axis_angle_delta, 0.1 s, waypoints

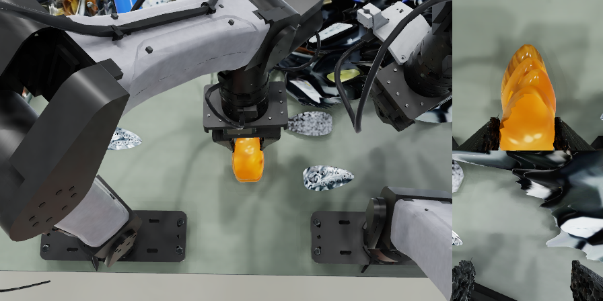R 168 -198 100, -2 0 -100, 54 -84 -1, 66. L 127 2 48, -31 -3 -95, 4 -100 2, 38. Camera -36 2 704, 22 4 -97, 1 -100 -4

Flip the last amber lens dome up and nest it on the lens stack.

right position: 0.0 0.0 0.0; rotation: 0.83 -0.17 -0.53 0.3; gripper: 6.7
left position: 0.0 0.0 0.0; rotation: 0.00 0.88 -0.48 0.6; gripper: 3.8
